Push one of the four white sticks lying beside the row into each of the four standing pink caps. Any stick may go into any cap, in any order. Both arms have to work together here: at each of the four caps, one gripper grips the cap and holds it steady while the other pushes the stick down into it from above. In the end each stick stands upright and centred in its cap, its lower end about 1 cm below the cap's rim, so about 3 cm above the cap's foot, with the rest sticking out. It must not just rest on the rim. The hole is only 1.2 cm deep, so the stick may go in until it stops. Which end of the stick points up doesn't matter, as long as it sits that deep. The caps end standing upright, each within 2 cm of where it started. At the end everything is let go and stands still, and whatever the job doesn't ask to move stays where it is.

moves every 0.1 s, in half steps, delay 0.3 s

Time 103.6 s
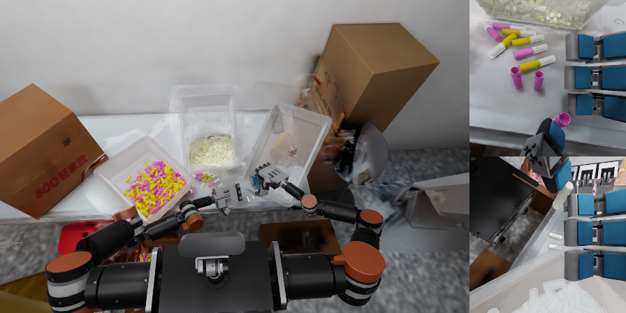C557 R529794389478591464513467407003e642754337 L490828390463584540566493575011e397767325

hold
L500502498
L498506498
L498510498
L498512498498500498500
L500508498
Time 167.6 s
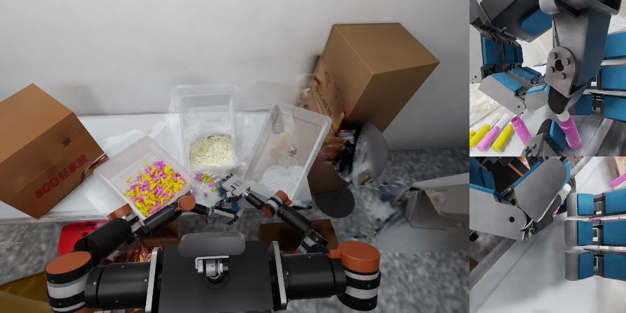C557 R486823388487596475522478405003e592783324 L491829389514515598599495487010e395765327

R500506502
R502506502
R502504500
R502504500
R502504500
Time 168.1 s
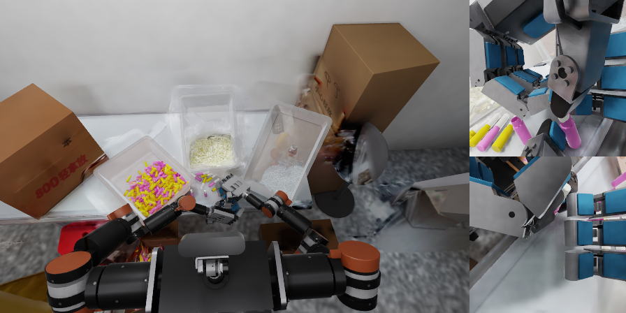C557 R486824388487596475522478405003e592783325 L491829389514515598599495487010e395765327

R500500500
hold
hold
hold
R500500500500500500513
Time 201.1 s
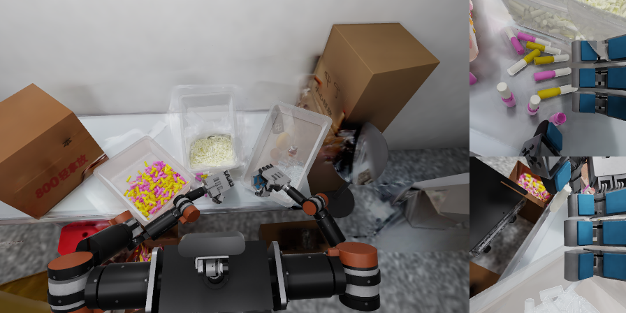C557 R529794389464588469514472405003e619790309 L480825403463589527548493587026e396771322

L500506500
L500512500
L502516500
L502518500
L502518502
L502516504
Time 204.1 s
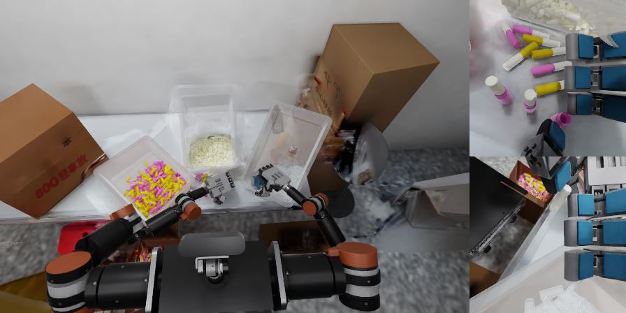C557 R529794389464588469514472405003e619790309 L481828401460588524552501585011e397764327

L528490474515528477500
L511506481515518477500
L509508489511510481500
L504512494505504490500
L500512496
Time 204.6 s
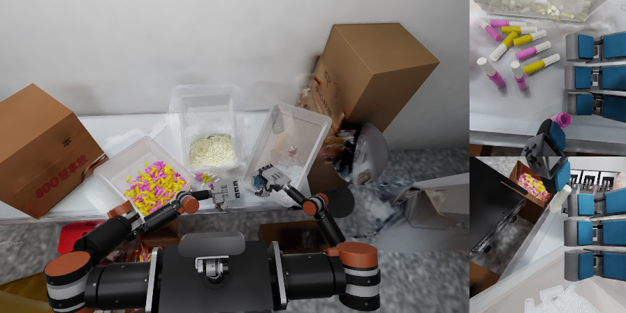C557 R529794389464588469514472405003e619790309 L487827391467588533570500571011e396763329

L500506498
hold
hold
hold
L498502500
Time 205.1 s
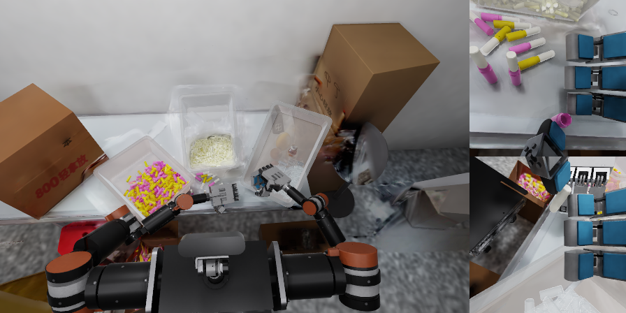C557 R529794389464588469514472405003e619790309 L488829390473589537572493569011e393767327

L498506500500500498500
L498510500502500496500
L496510500
L498508500
L500506500
L500504498
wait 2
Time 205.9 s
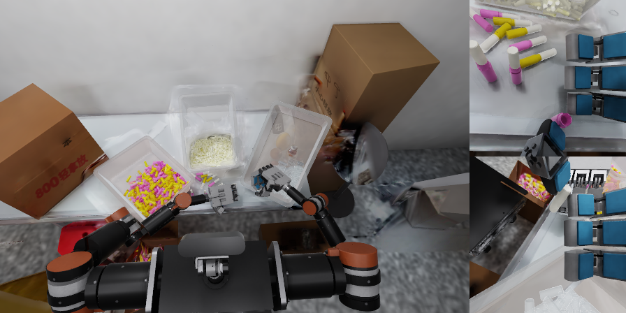C557 R529794389464588469514472405003e619790309 L488831390475589538572491569011e393768325

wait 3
L500502500500500498517
L500502500500500498517
L500500500500500500509
hold
hold
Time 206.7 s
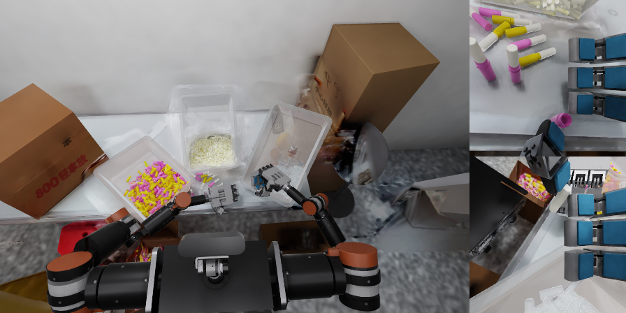C557 R529794389464588469514472405003e619790309 L488831390475589538572490569020e394769325

hold
L496500496
L493500490502502502500
L494502494511512511500
L498500500521522519500
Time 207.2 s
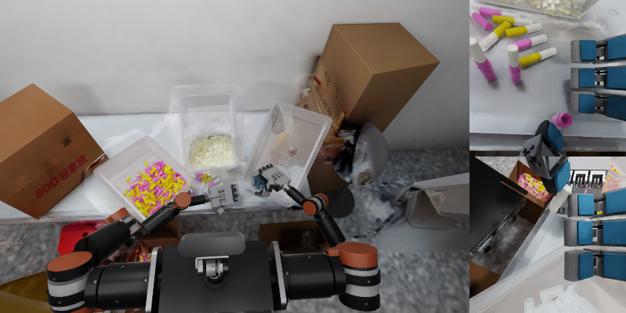C557 R529794389464588469514472405003e619790309 L487831389475589538572490569024e394769325

L502496502525524522500
L502496502527524520500
L502498502527522518500
L500498500527522516500
L502496500527524516500
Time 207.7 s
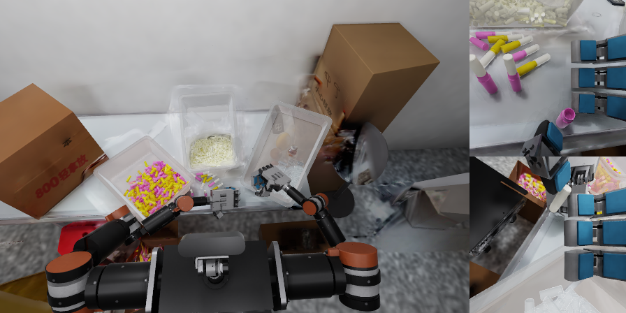C557 R529794389464588469514472405003e619790309 L487831389471578556583491555024e393767327

L500498500527524516500
L500498500529524512500
L500498500529524510500
L500500500529522510500
L502500500530522508500
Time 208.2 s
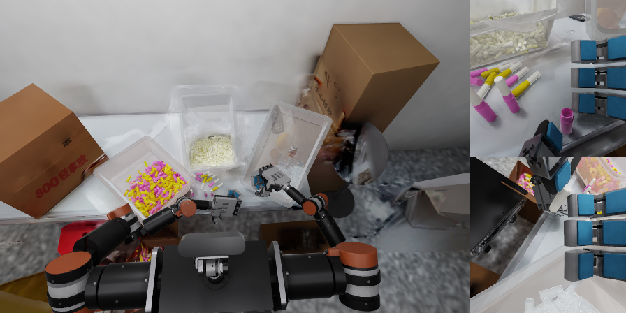C557 R529794389464588469514472405003e619790309 L487830389476555580594493533024e393766327

L502500498530524506500
L500500498530522506500
L502500498524518503500
L504500498520516503500
L506500498510508501500
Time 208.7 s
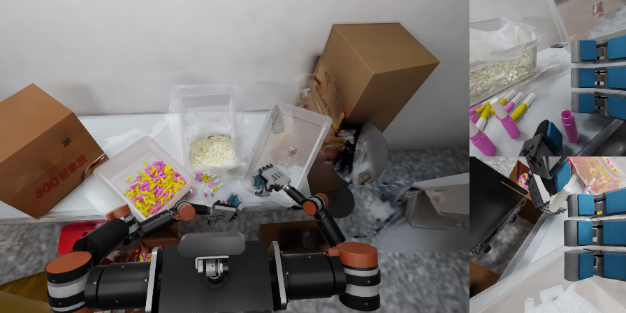C557 R529794389464588469514472405003e619790309 L487829390493527596599494509024e390768327

L506502498
L506500500
L504500500
hold
hold
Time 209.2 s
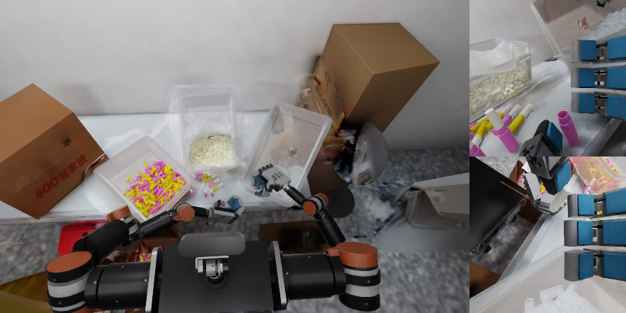C557 R529794389464588469514472405003e619790309 L489830389501516599600494499024e390769326

hold
hold
R471504508 L500500500502500500483
R445508517500496498500 L500500500502500500483
R414510523502492496500
R398512530502492494500
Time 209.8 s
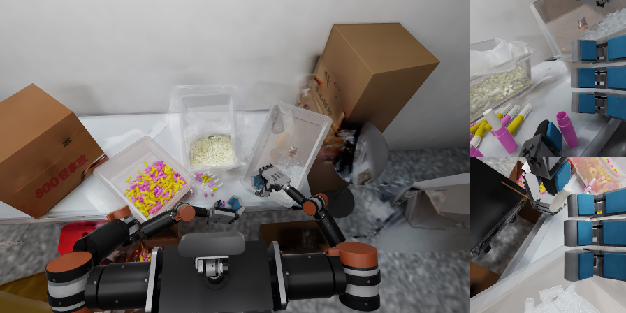C557 R528794390464588469514472405003e617789311 L489829389501516599600494499018e390769326

R392514528500490494500
R394514528500490496500
R407524512502492496500
R420532497502494496500
R435538486500496496500e478476527
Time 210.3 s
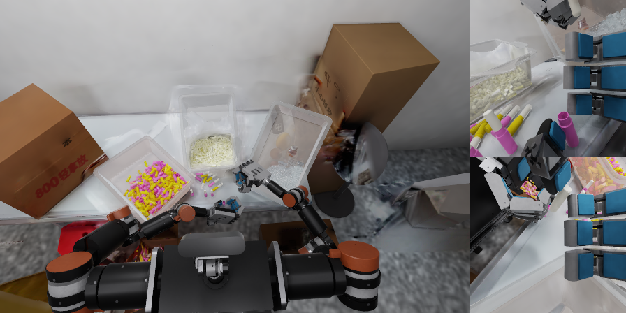C557 R504798397470590467519472406003e601786322 L489829389502515599600494499010e390769325

R445540481500496496505e488476527
R461540486502496494505
R467530484500496498500
R477522489
R486518493502498498505
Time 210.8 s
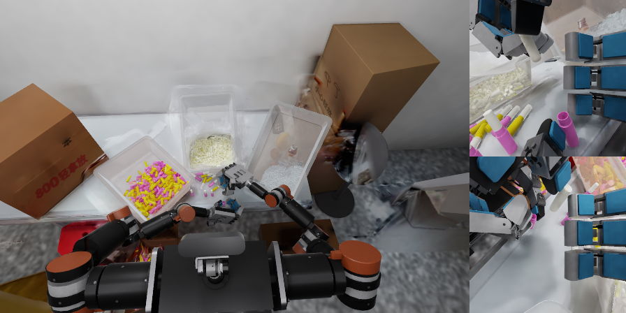C557 R485807395475591467523472407003e592779330 L489829389502515599600494499010e390769325

R492508496500500498505
R498502500500500498505
R498498498498500502505e502496504
R502502500500500500505
R500502500500500500506
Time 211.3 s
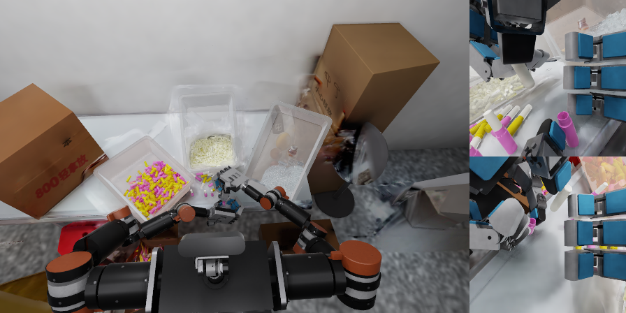C557 R480811393476591467524472407003e590777332 L489829389502515599600494499010e390769325

R500500500500500500506
R500500500500500500506
hold
hold
hold
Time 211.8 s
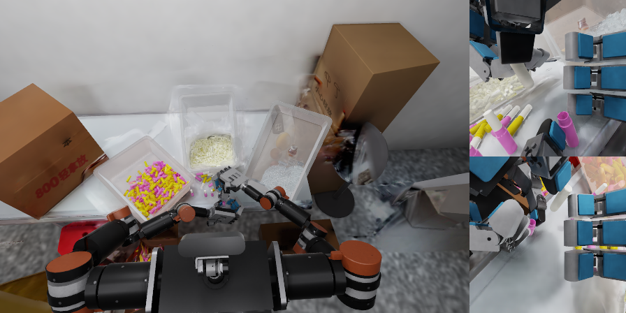C557 R481811393476591467524472407003e590777332 L489829389502515599600494499010e390769325

hold
R504506496502500498500
R506512492504498498500
R509518487504498498500
R515526487506498494500e511514485
R511524485504500496500
